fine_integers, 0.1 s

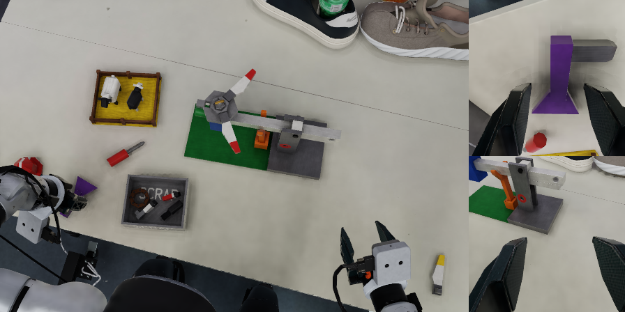R 247 -226 151, 83 43 -36, 46 -89 -1, 54. L 188 292 16, 17 -12 -98, 26 96 -8, 44. Camera 79 -60 947, 28 8 -96, 27 -96 0
24743,-22632,15069,-23224,-5494,-15851,5379,18843,29208,1643,3798,29258,-1509,4377

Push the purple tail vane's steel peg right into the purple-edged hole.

24743,-22604,15071,-23217,-5491,-15848,5412,18944,29128,1330,3817,29233,-1500,4416
